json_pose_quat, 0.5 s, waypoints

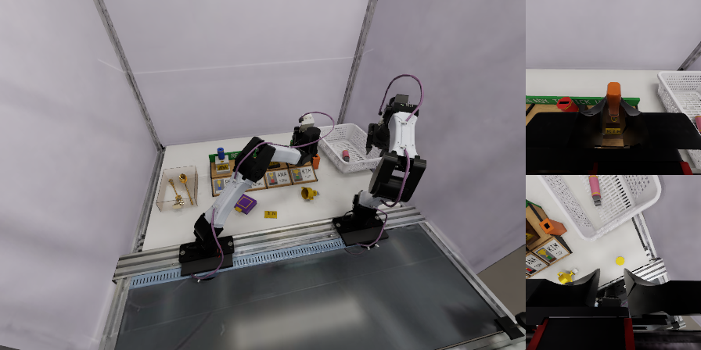R 179 -416 229, 50 -26 -83, -46 -89 0, 50. L 425 -159 186, 100 2 0, 2 -100 1, 20. Camera -432 176 756, 72 -14 -68, -19 -98 0
{"right": {"position": [0.179, -0.416, 0.229], "rotation": [0.071, 0.929, -0.228, 0.284], "gripper": 0.050}, "left": {"position": [0.425, -0.159, 0.186], "rotation": [0.004, -0.708, -0.009, -0.706], "gripper": 0.020}}

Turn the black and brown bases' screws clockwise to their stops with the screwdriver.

{"right": {"rotation": [0.070, 0.929, -0.228, 0.283]}, "left": {"position": [0.426, -0.164, 0.187], "rotation": [-0.046, -0.706, 0.046, -0.705], "gripper": 0.000}}
